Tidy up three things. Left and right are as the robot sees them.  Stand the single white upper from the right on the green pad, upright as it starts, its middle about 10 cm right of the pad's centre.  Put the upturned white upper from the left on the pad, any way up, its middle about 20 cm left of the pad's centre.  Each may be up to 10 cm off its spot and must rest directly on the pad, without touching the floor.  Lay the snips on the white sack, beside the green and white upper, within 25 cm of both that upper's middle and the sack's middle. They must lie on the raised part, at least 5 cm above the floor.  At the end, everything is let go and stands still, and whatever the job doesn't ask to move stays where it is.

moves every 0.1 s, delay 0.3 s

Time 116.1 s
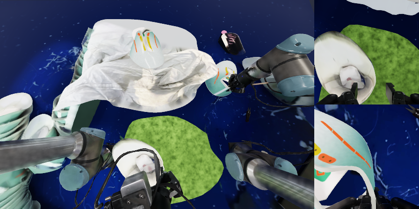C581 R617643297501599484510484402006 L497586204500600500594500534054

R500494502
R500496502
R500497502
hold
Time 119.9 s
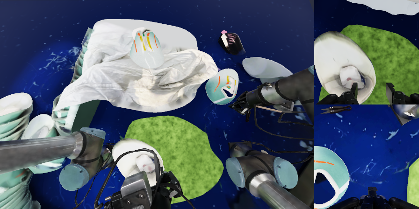C581 R604625268499599489443491418000 L497586204500600500594500534054

R511505546501541505500
R509504535500531504500
R506503523500520503500
R504502513500512502500
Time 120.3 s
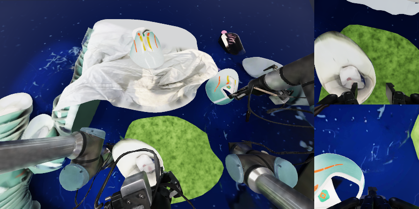C581 R606627282490599493414488451000 L497586204500600500594500534054

R502501507500506501500
R501500503
hold
hold
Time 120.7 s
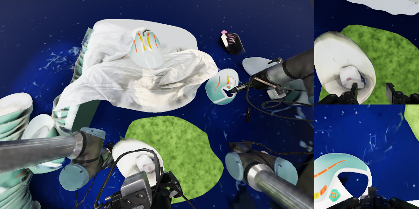C581 R608628289486599495406486469000 L497586204500600500594500534054

hold
hold
R500503499500500500540
R499505499500499500540
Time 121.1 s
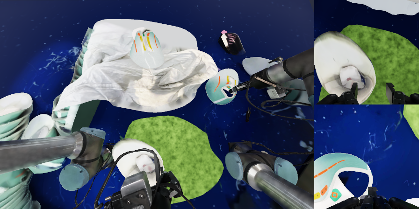C581 R608628289486599496405485471000 L497586204500600500594500534054

R499508498500499500540
R499510497500499500540
R499511496500499500537
R498511496500499500522
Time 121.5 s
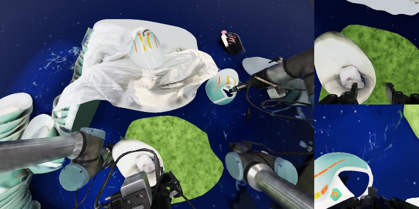C581 R608628290486599496405486471007 L497586204500600500594500534054

R498512496499499500512
R498512496499498500512
R497515497
R497519497
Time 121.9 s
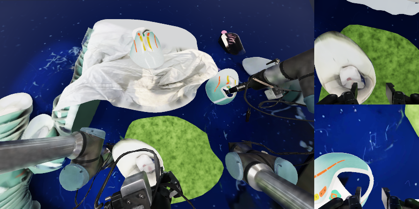C581 R608630289486599496406486471045 L497586204500600500594500534054

R497522497
R497523497
R497522497
R496521497
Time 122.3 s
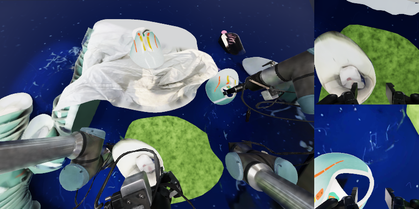C581 R607633289486599496406485470052 L497586204500600500594500534054

R497520497
R497518497
R497517497
R497515497
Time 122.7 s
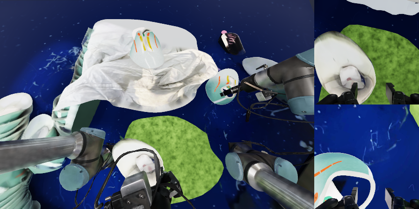C581 R607638289486599495406485469052 L497586204500600500594500534054

R498511498500500500460
R498507498500500500460
R499505498500500500460
R499503498
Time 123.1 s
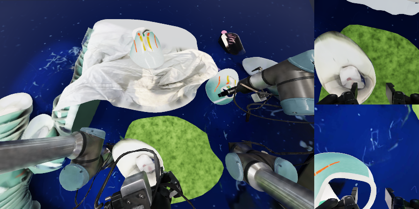C581 R606642288486599495406485469052 L497586204500600500594500534054

R499502498500500500463
R499502498500500500478
R499501498500500500488
R499501499500500500488
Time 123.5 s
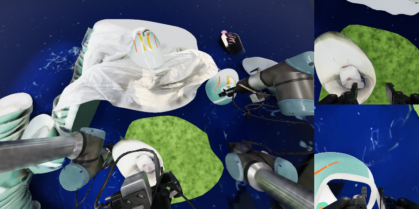C581 R606643288486599496406486469017 L497586204500600500594500534054

R500500499500500500492
R500500500500500500492
R500499500500500500492
hold
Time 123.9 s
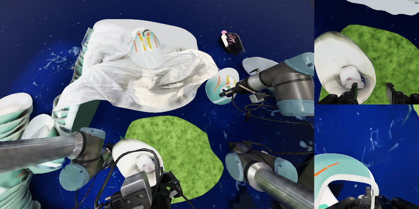C581 R606643288486599496406485470008 L497586204500600500594500534054

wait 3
R500494501
R500488501
R500482501
R500478501
R500481501
R500487500
R500492500
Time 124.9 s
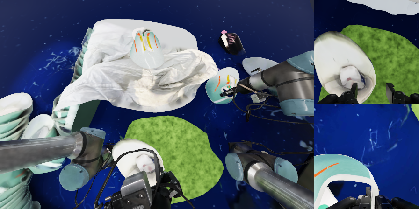C581 R606641288486599496406485470007 L497586204500600500594500534054

R500496500
R500498500
hold
hold
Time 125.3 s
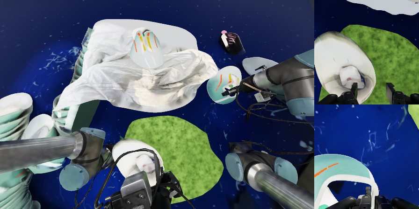C581 R606637288486599496406485470007 L497586204500600500594500534054

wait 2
R496497493
R486488473499501497493
R473476444499501495493
R464467410499502492493
R462462383500503490493
R471470401500503491493
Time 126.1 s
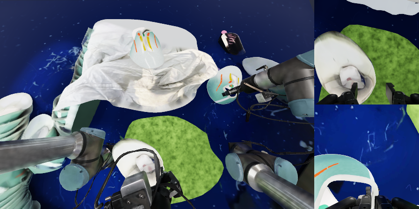C581 R604636286487599496406486470007 L497586204500600500594500534054

R479473392501503491493
R488478391502503491493
R495482394503503492492
R500488412503503493493
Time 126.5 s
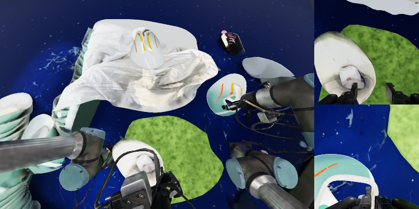C581 R595627263493600496404493472007 L497586204500600500594500534054

R502493439502502495493
R503498463501501497493
R502500480
R502501490
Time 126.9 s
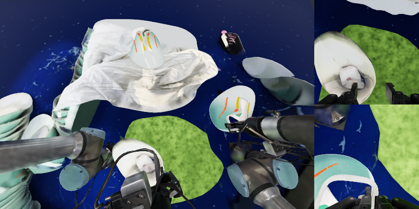C581 R593622239500600498403499474007 L497586204500600500594500534054

R501501495
R501501498
R501502499
hold
